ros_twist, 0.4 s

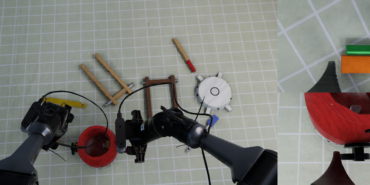R 240 71 80, 0 50 -87, 100 4 2, 47. L 293 280 25, 7 15 -99, 89 -46 0, 64. Camera -5 42 1074, 37 -2 -93, -4 -100 0

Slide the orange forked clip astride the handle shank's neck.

right_twist: {linear: {x: 0.000, y: 0.000, z: 0.000}, angular: {x: 0.00, y: 0.00, z: 0.00}}
right_gripper: {position: 0.047}
left_twist: {linear: {x: 0.001, y: 0.003, z: -0.025}, angular: {x: 0.00, y: 0.00, z: 0.00}}
left_gripper: {position: 0.065}
